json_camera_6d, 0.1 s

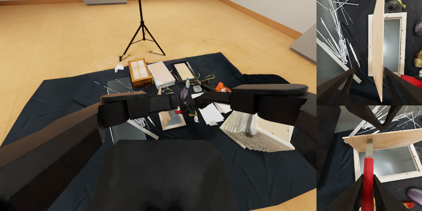R 179 48 686, -61 43 67, -6 -86 50, 24. L 37 18 657, -14 18 97, 97 -16 17, 68. Base. Camera 775, 0 -50 -86
{"right": {"position": [0.179, 0.048, 0.686], "rotation": [-0.792, -0.264, -0.551, -0.059, -0.865, 0.499], "gripper": 0.024}, "left": {"position": [0.037, 0.018, 0.657], "rotation": [-0.186, -0.970, 0.157, 0.972, -0.158, 0.172], "gripper": 0.068}, "base": [0.000, 0.000, 0.000]}

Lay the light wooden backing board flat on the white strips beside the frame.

{"right": {"position": [0.180, 0.052, 0.688], "rotation": [-0.794, -0.263, -0.548, -0.058, -0.864, 0.500], "gripper": 0.000}, "left": {"position": [0.062, 0.009, 0.673], "rotation": [-0.150, -0.981, 0.127, 0.975, -0.125, 0.186], "gripper": 0.070}, "base": [0.000, 0.000, 0.000]}
